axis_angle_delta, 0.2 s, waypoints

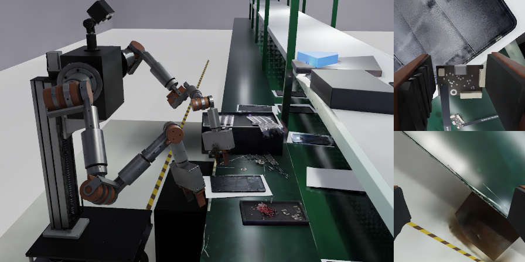R 461 -455 118, 30 -1 -95, 61 -76 20, 72. L 540 -35 85, 21 -19 -96, -81 52 -28, 36. Camera 603 -1778 872, -10 93 -34, 99 10 0

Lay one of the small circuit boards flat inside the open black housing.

right position: 0.1 0.3 0.1; rotation: 0.39 -0.91 0.14 0.2
left position: -1.7 -3.7 -1.1; rotation: 0.22 -0.20 -0.96 47.4; gripper: 3.0
